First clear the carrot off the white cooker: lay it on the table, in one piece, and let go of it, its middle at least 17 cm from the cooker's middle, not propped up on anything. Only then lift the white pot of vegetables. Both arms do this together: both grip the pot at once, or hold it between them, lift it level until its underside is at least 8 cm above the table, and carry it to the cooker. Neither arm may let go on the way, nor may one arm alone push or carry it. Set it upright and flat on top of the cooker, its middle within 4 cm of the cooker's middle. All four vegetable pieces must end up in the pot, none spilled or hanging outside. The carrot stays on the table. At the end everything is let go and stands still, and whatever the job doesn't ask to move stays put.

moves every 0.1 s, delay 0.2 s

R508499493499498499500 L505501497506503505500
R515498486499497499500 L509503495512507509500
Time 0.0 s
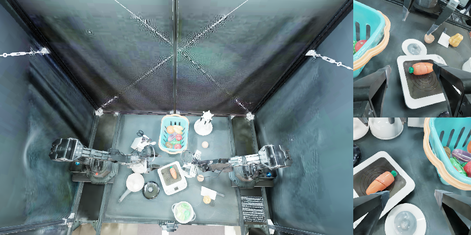C564 R514782313436573521470501405065 L480774309592539508520473406065

R517496482498496499494 L514499493515510511500
R516495482498496499494 L515496491515511511500
R514495484498496499494 L514495492515511511500
R513495484498496500500 L514495492513511512500
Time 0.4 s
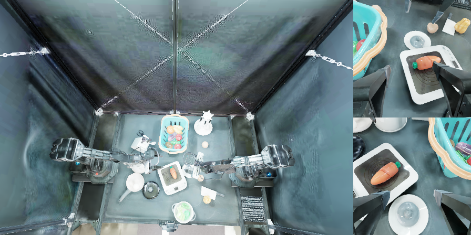C564 R519783309437576518472500404061 L482777308587549507514489402065

R512495485498497500500 L513496492512512512500
R511496485497496499500 L513495492512512512500
R510496486497496499500 L512495494513513512500
R509496487497497499500 L512494497515514512500
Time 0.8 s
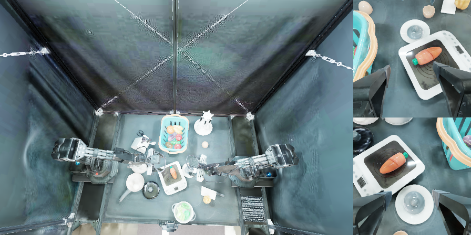C564 R523783304438577514476498403057 L484778305579562504499506400065

R509497486497497499494 L512494495514515512500
R508496484497496498494 L513494494512516511500
R508496485498496498495 L512494493510516511500
R507497485497496499500 L512494493508516512500
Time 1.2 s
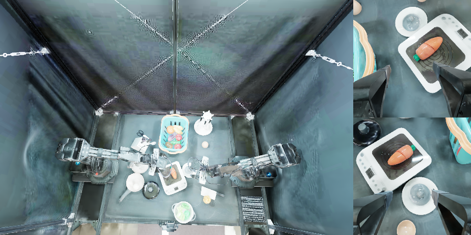C564 R526783300440579509480495402054 L486780305567574503481521404065

R506496485497496499500 L511494493507516512500
R506497485497496499500 L511495494506516512500
R506497484497496498500 L511494494506516511500
R505497484497495498500 L512493495505516511500
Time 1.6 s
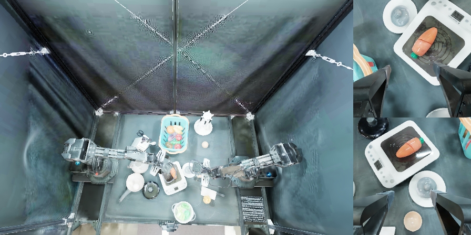C564 R529783295442581504483493402051 L488781303554584499457526414065

R505496484497495499494 L511494494504517511500
R503495483496495499494 L512494495503518511500
R503495483497495499495 L511495495502518510500
R503494482496495499500 L511495496502517510500
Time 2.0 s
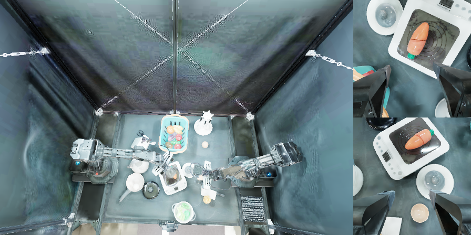C564 R532783290445584498488490401047 L489782302538592495435523427065

R502494481496495499500 L511496497501517510500
R500493481497495500500 L511495498500516509500
R498492485497496501500 L509493498499512506500
R498493486498496501494 L508492499499508503500
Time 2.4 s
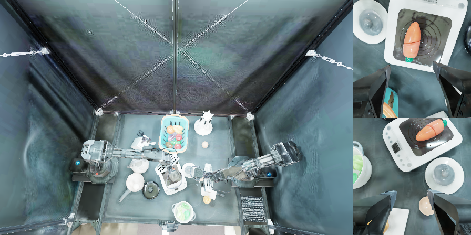C564 R534784285449586493493487401044 L491784301522597491418513445065

R497493488498497501494 L508492498499506502500
R497493488498497501500 L508492499499506501500
R497494488499496500500 L508492499499506501500
R497494488499496500500 L509492498499506501500
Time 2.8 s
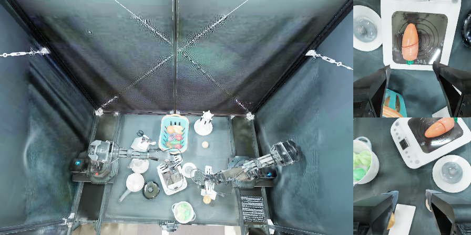C564 R535784281450586489496485401039 L492785301513599489411507455065

R496494489499497501500 L508491498499506501500
R496494492499498501500 L507490499499504500500
R495494495 L505490500
R495494496 L505490500
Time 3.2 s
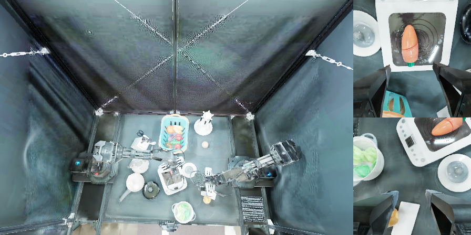C564 R536784279452587487499485401039 L493786300507599488408502461065

R495495496 L506489499499500497500
R495494496 L505488500499500497500
R495494496 L505489500499500497500
R497496498 L504490501
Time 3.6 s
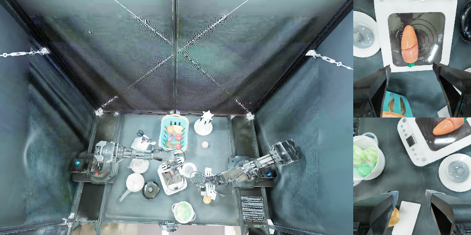C564 R536784278452587487499484401039 L494786300507599488408502462065

R498498499 L503492500
R498499499 L502493500
L501494499
L501494500
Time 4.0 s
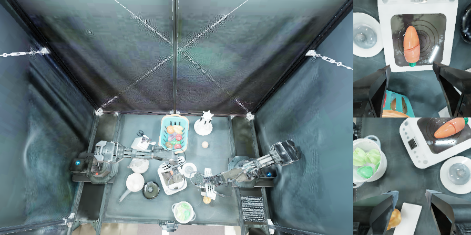C564 R535783278451586486500484401039 L495785300508599487408502462065

L500496500
L500498499
hold
hold
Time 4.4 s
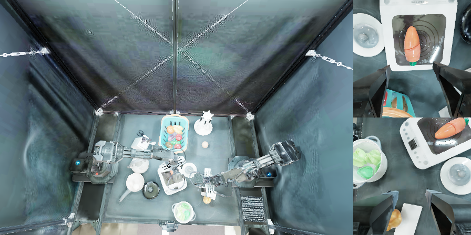C564 R535783277451586486500484401039 L495783300509599487408503462065

hold
L500514496
L501523492499499500500
L500530490
L497533489499499502500
L495528490499499503500
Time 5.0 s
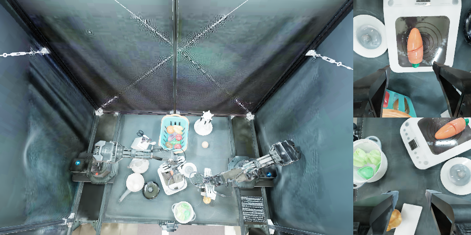C564 R534783277451586486500484401039 L496785300512598487408506461065

L495526491500499504500
L495526493500500504500
L495526494500500504500
L494525495500500504500
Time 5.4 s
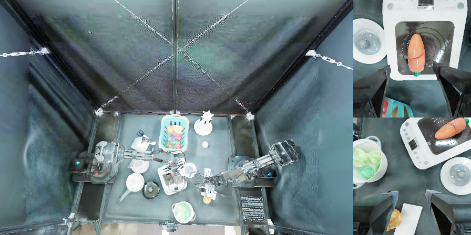C564 R534783277451586486500484401039 L497790298513598486409507460065

L494523494500500504500
L494523494500501504500
L494523493500501504500
L493520494500500504500
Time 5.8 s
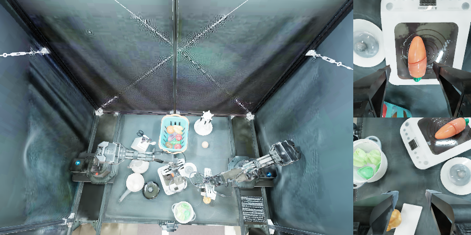C564 R534783277451586486500484401039 L497794298513598486409506460065

L494517494500500503500
L493516495500500504500
L493515496500500504500
L493514496500501504500
